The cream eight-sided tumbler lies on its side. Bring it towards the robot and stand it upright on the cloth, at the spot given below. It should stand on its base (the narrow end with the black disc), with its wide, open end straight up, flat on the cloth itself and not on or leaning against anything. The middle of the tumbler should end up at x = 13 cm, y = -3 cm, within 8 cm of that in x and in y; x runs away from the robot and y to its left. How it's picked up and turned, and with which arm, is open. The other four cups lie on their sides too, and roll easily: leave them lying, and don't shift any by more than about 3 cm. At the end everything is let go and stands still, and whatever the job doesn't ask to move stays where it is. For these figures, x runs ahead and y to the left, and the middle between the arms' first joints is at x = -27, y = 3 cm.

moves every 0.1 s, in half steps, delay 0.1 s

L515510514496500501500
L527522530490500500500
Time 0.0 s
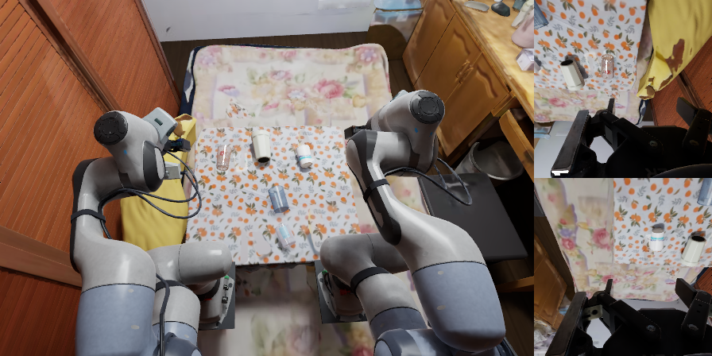C560 R576683391497587549400500494088e571640240 L423686382498589546400501493088e446640236

L547534548487500499500
L562540567484498498500
L574540578483498497500
L577540581482498495500
L576538584482498495500
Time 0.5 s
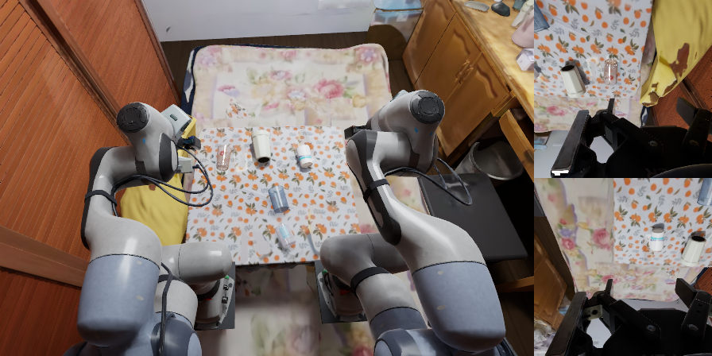C560 R576683391497587549400500494088e571640240 L430694389497592538400499493088e446632245

L574536585482498495500
L575536582482498495500
L575538582481498493500
L577538581483498492500
L577540581484498494500
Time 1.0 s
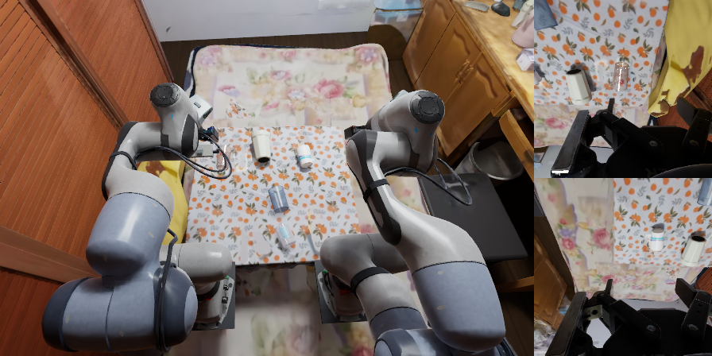C560 R576683391497587549400500494088e571640240 L442702401497596527400499493088e445620265

L577540581484498494500
L578542580484498494500
L578542580484496494500
L578542580484496494500
L577544578484496494500
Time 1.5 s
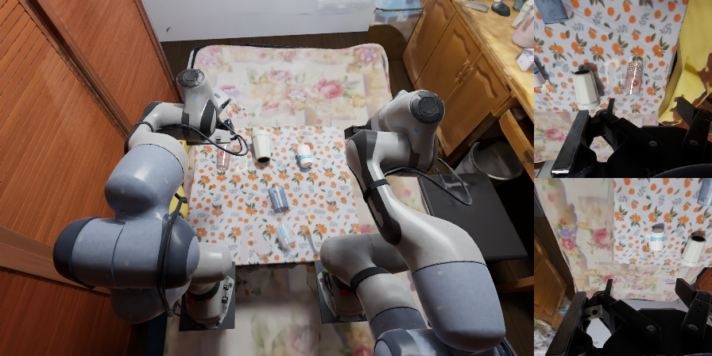C560 R576683391497587549400500494088e571640240 L454712414498599517400499493088e445615289

L576544577482496495500
L575546575482496495500
L574546573481498496500
L571546573481498496500
L568548572480498499500
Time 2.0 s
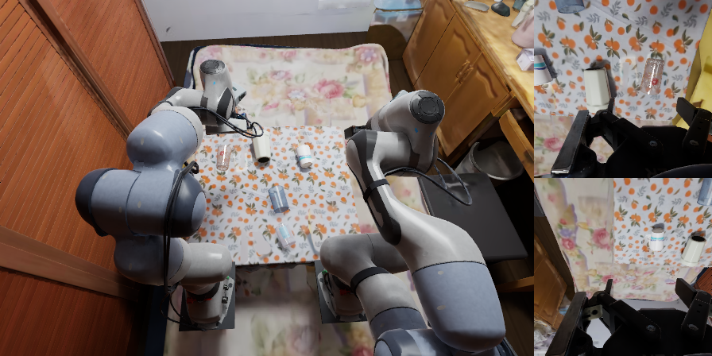C560 R576683391497587549400500494088e571640240 L465721425500600508400501493088e446616308

L567548573480496499500
L565550572481496501500
L564552573482498502500
L561552572483498504500
L557554570483498504500
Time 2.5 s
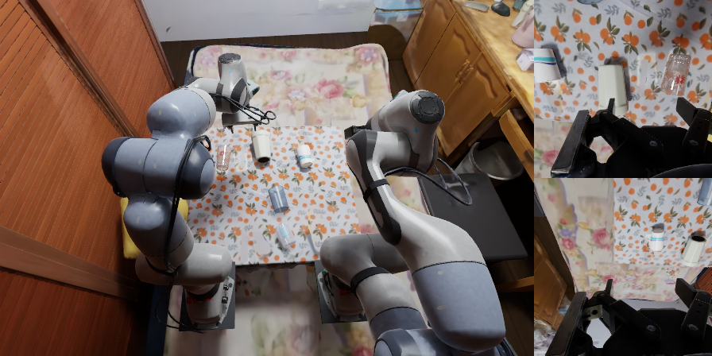C560 R576683391497587549400500494088e571640240 L477731435503600496400503492088e447622329

L556556568483498504500
L553558568483498504500
L539540554487498506500
L531540546489498505500
L527536540490500507500
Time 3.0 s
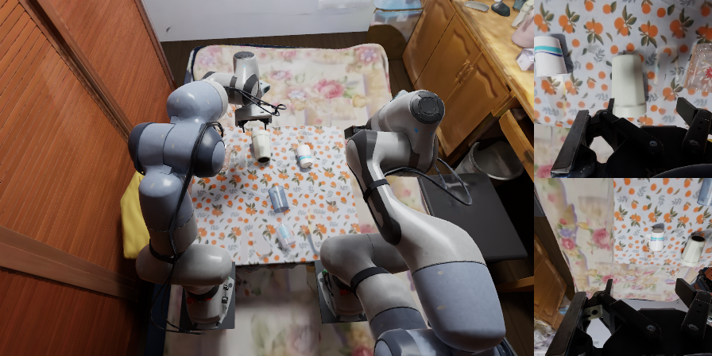C560 R576683391497587549400500494088e571640240 L486742444504599486400503491088e450632346

L522532533490500507500
L521530531492498506500
L517526529493498504500
L515520526494498506500
L508510519497500507500
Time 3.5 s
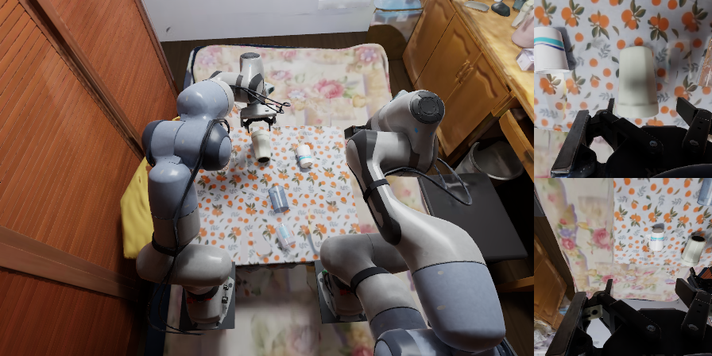C560 R576683391497587549400500494088e571640240 L489749448505598481400503491088e452640354

L507508514497500507500
L505508511496500508500
L501510509494498506500
L502512511494498506500
L502514511494498506500
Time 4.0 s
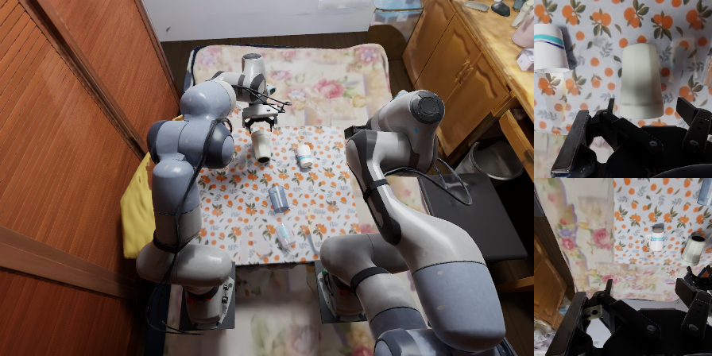C560 R576683391497587549400500494088e571640240 L491752449505597478400503491088e452643357

L501508509497498507500
L501504509499500506500
L501498509499500506500
L500494507499500506500
L500492507500500507500
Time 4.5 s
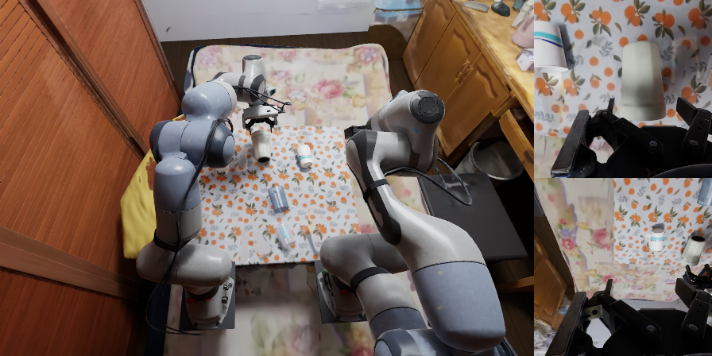C560 R576683391497587549400500494088e571640240 L491754449505597476400503491088e453645358

L502494506500500507500
L502496506500500507500
L499496506500500507500
L499496506500500507500
L497496507500498507500
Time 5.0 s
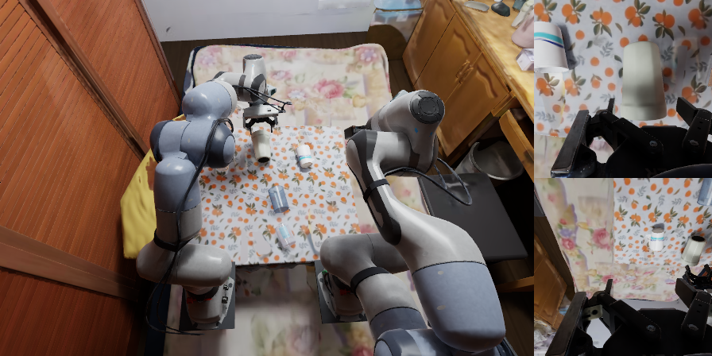C560 R576683391497587549400500494088e571640240 L491753449505597476400502491088e453645358

L497496507500498507500
L497496507500500507500
L497496507500500507500
L497496507500500507500
L497496507502500506500
L497496507502500506500
L497496507502500506500
L497496507502500506500
L497496507502500506500
L499496506
L501498504
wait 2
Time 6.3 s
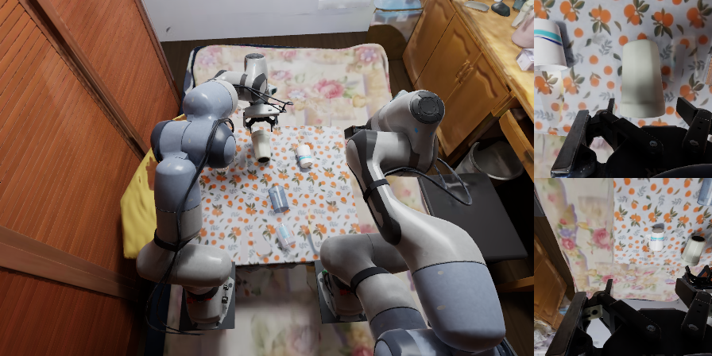C560 R576683391497587549400500494088e571640240 L491753450502597478400500491088e453646358

hold
L497502499
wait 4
L495520486
L491540472498498501500
L493562468
L496572469
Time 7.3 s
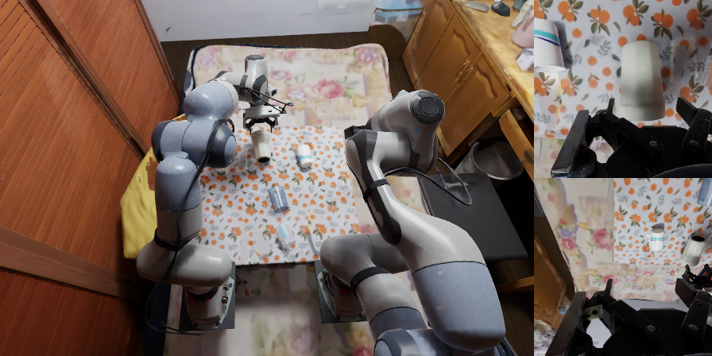C560 R576683391497587549400500494088e571640240 L490758448502597475400499490088e453647359

L499558477
L501548480
L499538484
L499534484
L498526487
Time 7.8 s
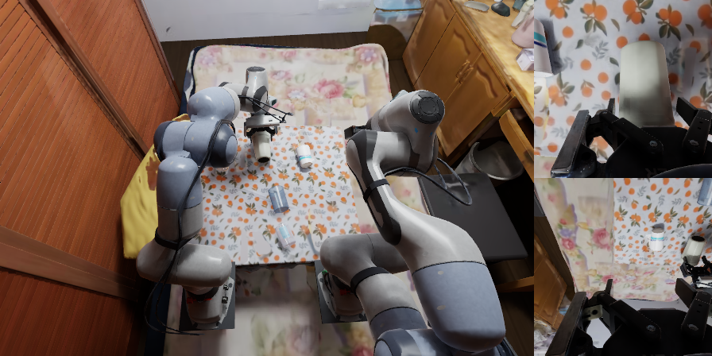C560 R576683391497587549400500494088e571640240 L491766446502597475400499490088e454648360

L498522487
L498520489
L498522489
L498520489
L498520489
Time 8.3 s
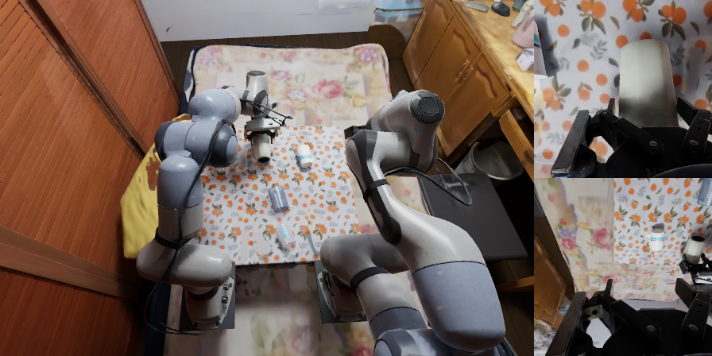C560 R576683391497587549400500494088e571640240 L491769445502597475400499490088e454649361

L498520489
L499516491
L499512491
L499508491
L497506492
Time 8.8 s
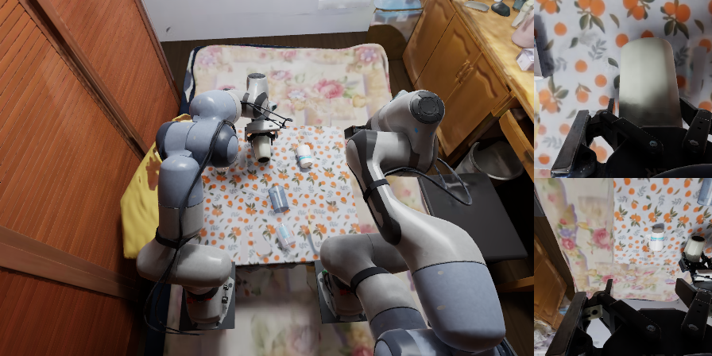C560 R576683391497587549400500494088e571640240 L491771445502597475400499490088e454650362

L497504492504500499460
L497504492504500499460
L497504492504500499460
L498504489503500498460
L498504489503500498460
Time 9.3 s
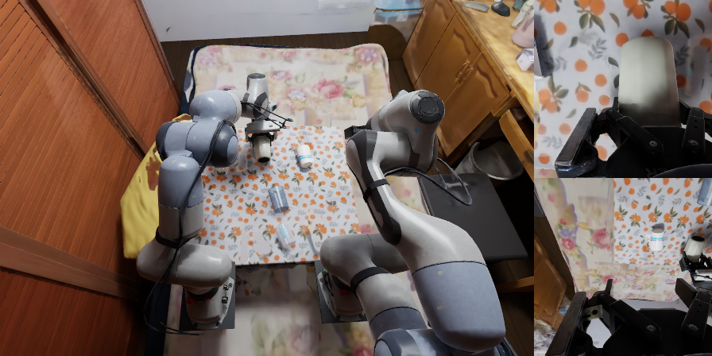C560 R576683391497587549400500494088e571640240 L491771445502597475400499490077e454650362

L498504489503500498460
L498504489
L498504489
L498504489
L498504489
L498504489
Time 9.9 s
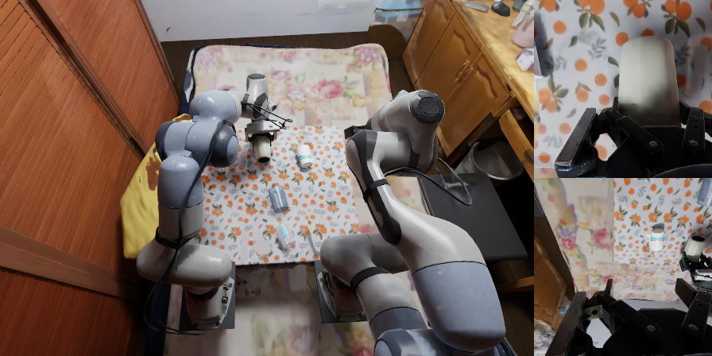C560 R576683391497587549400500494088e571640240 L491772445502597477400500490077e454649361

L498504489
L498504489
L498504489
L498504489
L498504489
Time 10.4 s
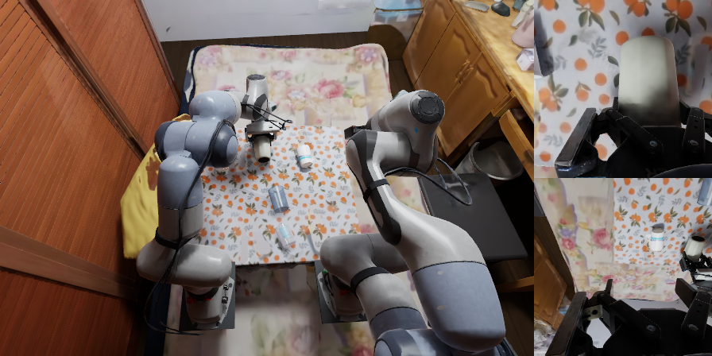C560 R576683391497587549400500494088e571640240 L491772445502597478400500490077e453648360

L498504489
L498504489
L498492489499506496490
L498482489502512489490
L501462487507524478490
L502442484510534469490
L507422478510538462490
L511408473511540459490
L519402468512540458490
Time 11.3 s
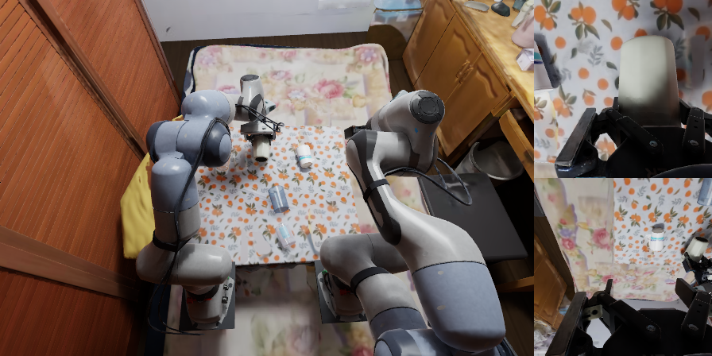C560 R576683391497587549400500494088e571640240 L491766444512598483401514510077e449643357

L526404463512542458490
L530412458512542458490
L531420457514542457490
L532430459515540458490
L532436461515540458490
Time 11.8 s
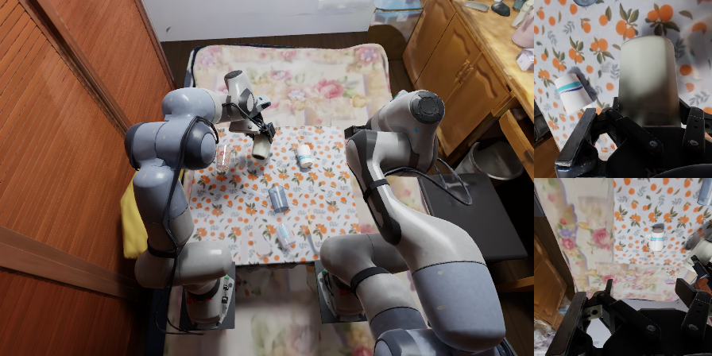C560 R576683391497587549400500494088e571640240 L495754438532593484415536539077e441634349

L532444461515540458490
L534446465517540457490
L534454468517540457490
L534458468517540457490
L535462469517540457490
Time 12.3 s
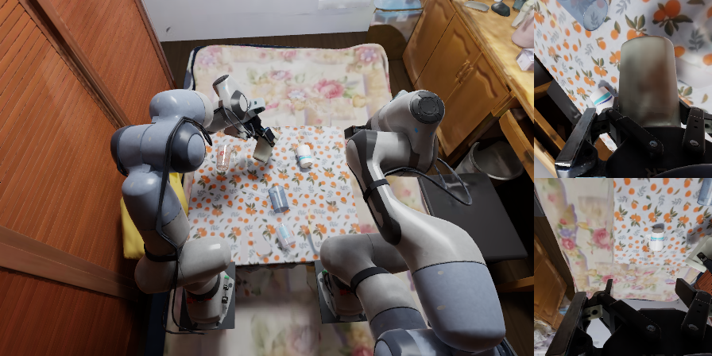C560 R576683391497587549400500494088e571640240 L499750431547587482436547561077e437632345

L536462468516540456490
L537462470515542454490
L539464471515542454490
L541466475514542452490
L544466480514540449490
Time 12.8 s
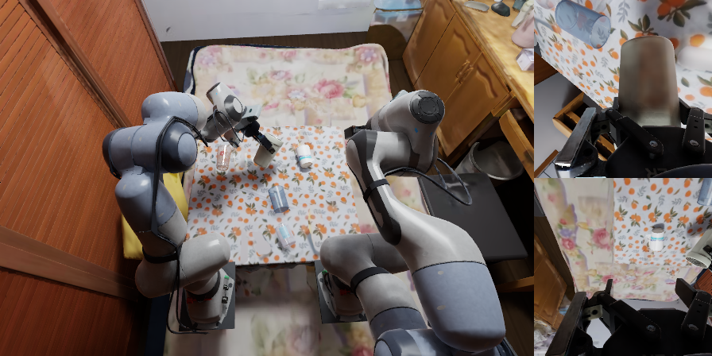C560 R576683391497587549400500494088e571640240 L503750422559577474468551580077e432632346

L547466480514540449490
L546466483513540448490
L548462485513540448490
L548458489513540445490
L547454495513538445490
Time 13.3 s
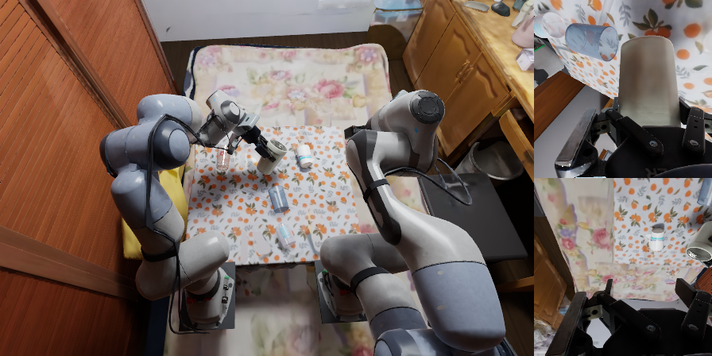C560 R576683391497587549400500494088e571640240 L507751415565566463499549587077e428636349

L547454497513538445490
L545454499513538445490
L542454498513540445490
L537460497515540447490
L530466499516542448490
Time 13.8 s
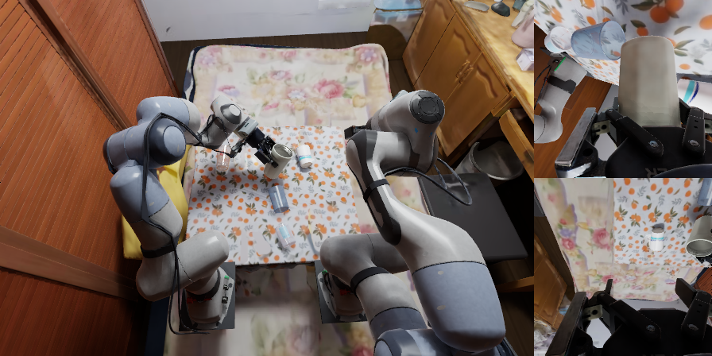C560 R576683391497587549400500494088e571640240 L513750408569551449536537586077e423645356

L526478502516542448490
L523488506516542448490
L519500511514542449490
L520508515514542449490
L519500521509530460490
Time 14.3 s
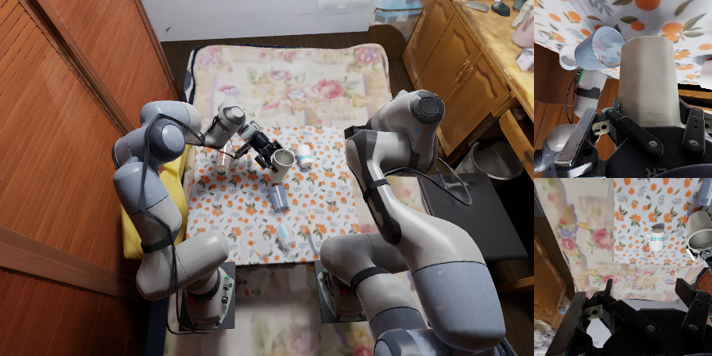C560 R576683391497587549400500494088e571640240 L515753403565541436562520576077e421655362

L517502525509528463490
L512500525510526464490
L505494525510524469490
L505492528508518476490
L504492527504512481490
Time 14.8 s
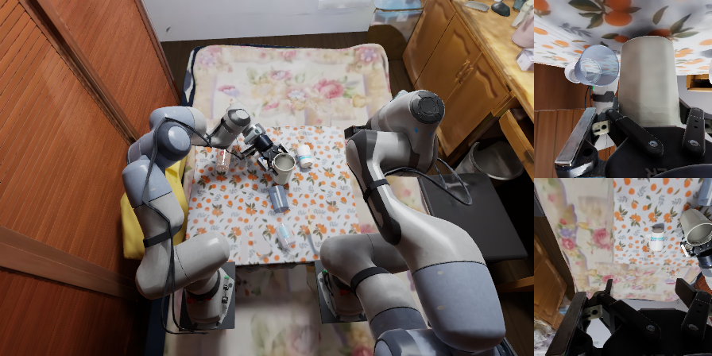C560 R576683391497587549400500494088e571640240 L517758403561535429574507567077e421666368

L502492525503508483490
L499494523503506486490
L497496521504504488490
L497498521503504491490
L499500520503504491490
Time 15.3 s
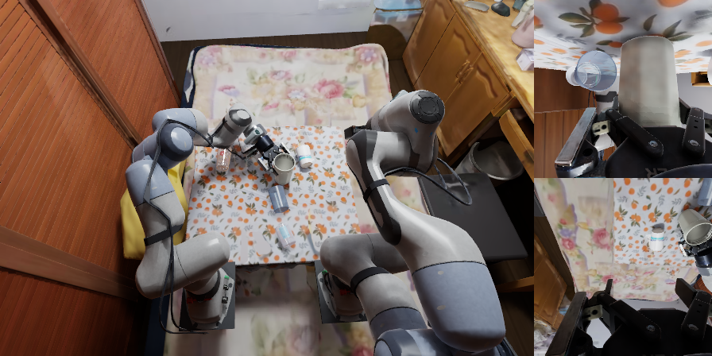C560 R576683391497587549400500494088e571640240 L517759404561533428576504565077e422670370

L499500520503504491490
L499500520503504491490
L499500520503504491490
L499500520503502491490
L500500522504502492490
L500500522504502492490
L500500522504502492490
L500500522504502492490
L500500522504502492490
L499500520503502493490
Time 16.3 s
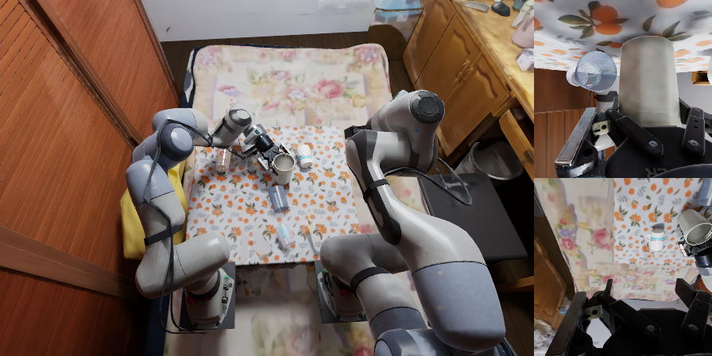C560 R576683391497587549400500494088e571640240 L517759404561532427576503565077e422670370

L500500517
L501498512
L501498509
L500500507
L502500506
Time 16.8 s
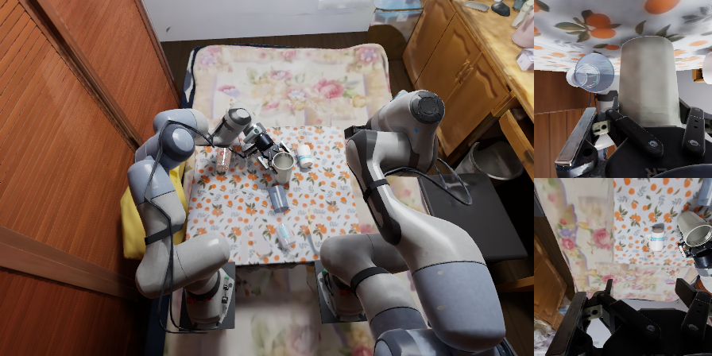C560 R576683391497587549400500494088e571640240 L517759405561531427577501564077e422672371

L502500506
L502500506502500499514
L502500506502500499511
L501500504502500499511
L501498504502500499507
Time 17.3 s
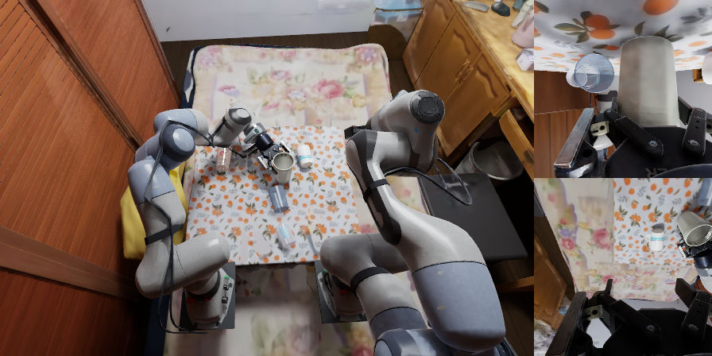C560 R576683391497587549400500494088e571640240 L517759406561531427577501564088e422672371

L501494504
L501492504
L499492503
L501492502
L500492500
L500492500
L500492500
L492488510
L486486519
L472474533
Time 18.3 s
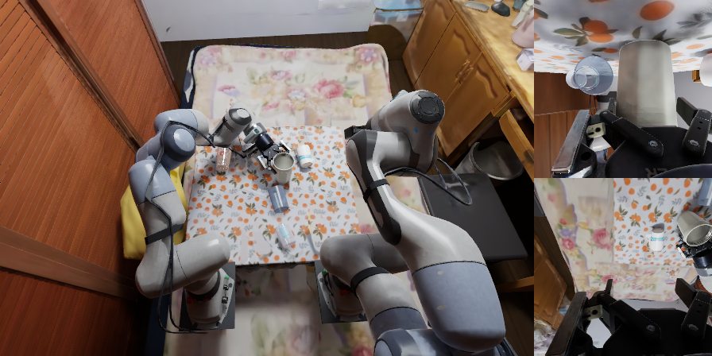C560 R576683391497587549400500494088e571640240 L517759407561532427577501564088e423673371

L461464543
L456442549
L455426552
L459408547
L465396541
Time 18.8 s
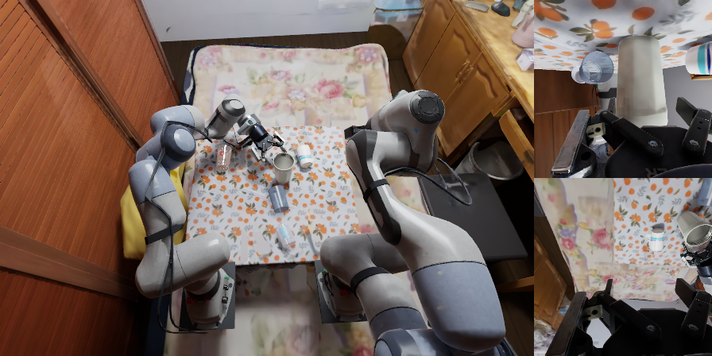C560 R576683391497587549400500494088e571640240 L510752416561532427577498564088e423673371

L476396528
L483398518
L490422507494498502500
L494442499494496502500
L499460496493496500500
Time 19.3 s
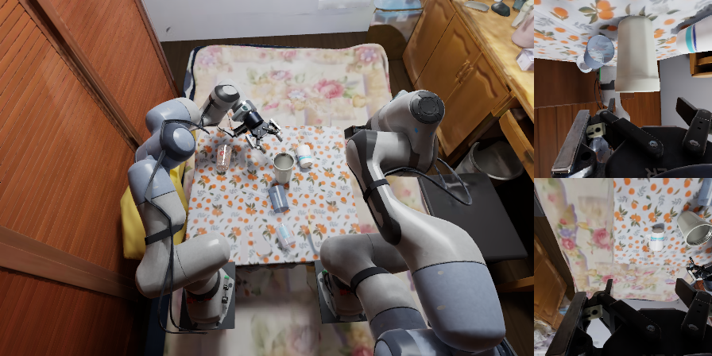C560 R576683391497587549400500494088e571640240 L506740420559534427578499563088e423671371

L500466493493496500500
L500468493492496498500
L500468493492496498500
L500468493492496498500
L500468493492496498500
L500468493492496498500
L501468494493494497500
L502476496496496498500
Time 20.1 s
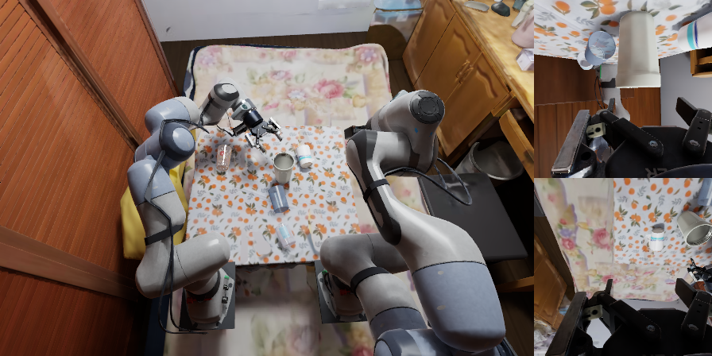C560 R576683391497587549400500494088e571640240 L506738420560532427577500563088e423670370

L501484494
L502490492
L502492492
L502494492
L502494492
L502494492
L502494492
L502494492
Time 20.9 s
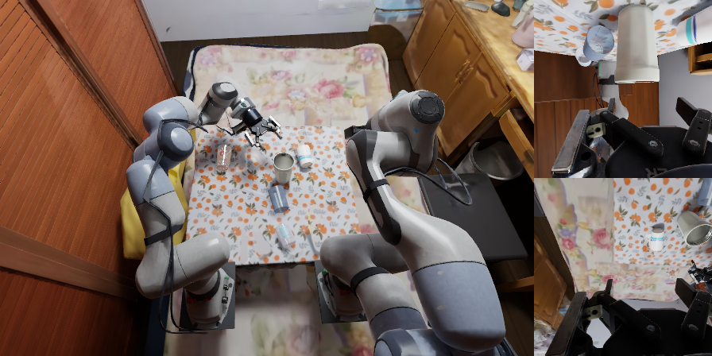C560 R576683391497587549400500494088e571640240 L506737420561531427577500564088e422670370

L500496493
hold
hold
L501504502
L503504505
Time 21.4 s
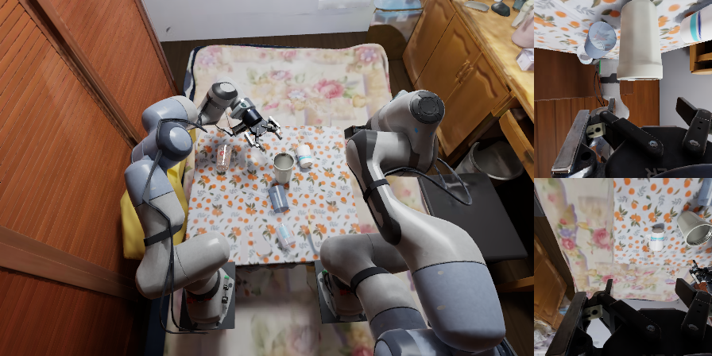C560 R576683391497587549400500494088e571640240 L506735419560531427577500564088e422669369

L503504505
L503504505
L502504503
L502504503
L502502503
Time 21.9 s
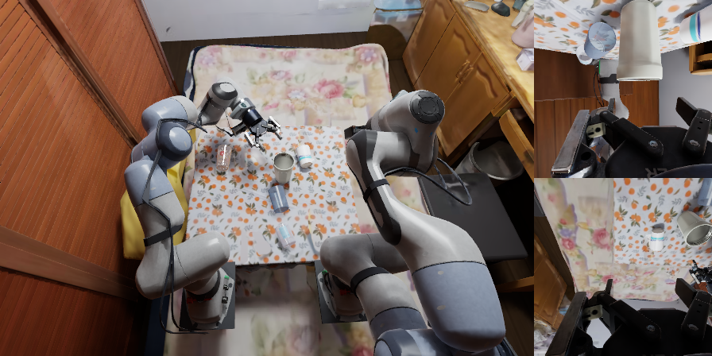C560 R576683391497587549400500494088e571640240 L506736419561531427577500564088e422668369

L502502503
L502502503
L502502503
L501502504
L502502503
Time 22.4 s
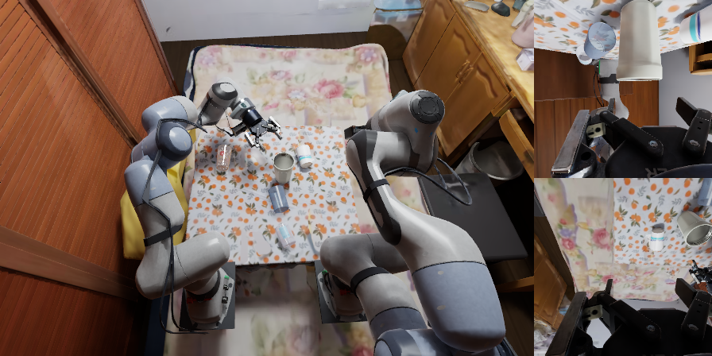C560 R576683391497587549400500494088e571640240 L506736419561531427577500564088e422668369

L502502503
L502502503
hold
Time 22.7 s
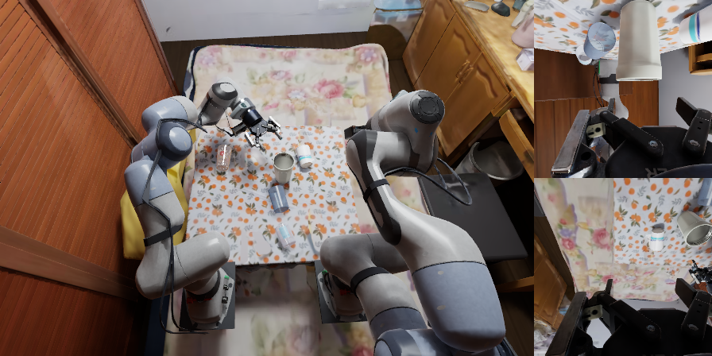C560 R576683391497587549400500494088e571640240 L506736419561531427577500564088e422668369

done
